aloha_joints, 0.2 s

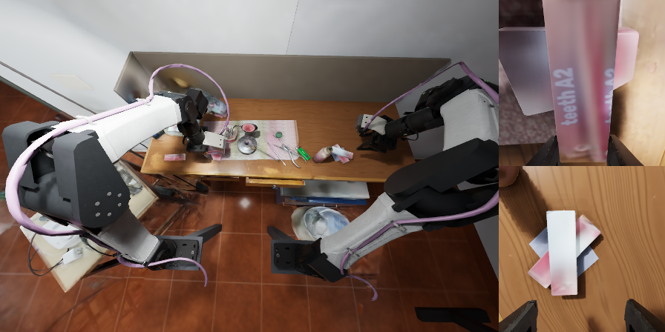R joints -35 136 125 -80 -15 -106, 398 -459 108, 13 22 -97, 94 -34 5, 52. L joints -12 120 87 -59 0 77, 373 149 53, -4 1 -100, -100 -1 4, 27. Camera 136 -45 579, 31 1 -95, 3 -100 0
[-0.210, 2.097, 1.522, -1.034, 0.002, 1.346, 0.30, -0.617, 2.379, 2.189, -1.404, -0.256, -1.846, 0.58]

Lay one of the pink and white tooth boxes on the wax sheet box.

[-0.222, 2.106, 1.544, -1.031, -0.001, 1.323, 0.18, -0.622, 2.404, 2.211, -1.466, -0.245, -1.871, 0.58]
